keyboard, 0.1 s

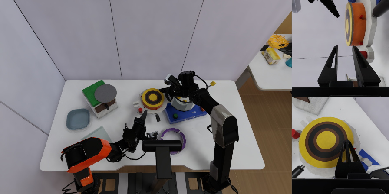R 96 753 514, -73 55 41, 49 1 87, 0. L 13 763 378, 38 8 92, -4 100 -7, 26. Camera 943, 2 85 53, 100 -2 0

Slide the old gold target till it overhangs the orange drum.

R> a2 w5 e1
